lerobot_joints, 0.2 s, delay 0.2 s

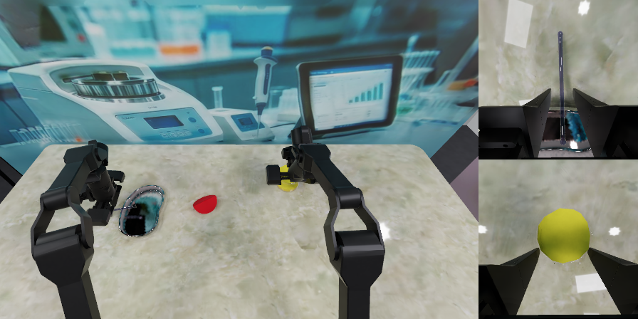R joints 3 131 110 -45 -1 0, 540 -187 53, 41 4 -91, 7 -100 -1, 77. L joints 19 136 117 -69 -7 -74, 433 397 26, -1 13 -99, 100 6 0, 35. Camera 13 -18 701, 69 1 -72, 1 -100 0
{"right_j1.pos": 3.4, "right_j2.pos": 130.6, "right_j3.pos": 109.7, "right_j4.pos": -44.6, "right_j5.pos": -0.9, "right_j6.pos": 0.0, "right_grip.pos": 89, "left_j1.pos": 19.5, "left_j2.pos": 135.5, "left_j3.pos": 116.6, "left_j4.pos": -69.1, "left_j5.pos": -7.0, "left_j6.pos": -73.8, "left_grip.pos": 41}

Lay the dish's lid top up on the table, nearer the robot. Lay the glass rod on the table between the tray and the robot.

{"right_j1.pos": 3.4, "right_j2.pos": 130.6, "right_j3.pos": 109.7, "right_j4.pos": -44.6, "right_j5.pos": -0.9, "right_j6.pos": 0.0, "right_grip.pos": 83, "left_j1.pos": 19.7, "left_j2.pos": 136.2, "left_j3.pos": 117.1, "left_j4.pos": -69.6, "left_j5.pos": -6.7, "left_j6.pos": -73.8, "left_grip.pos": 41}
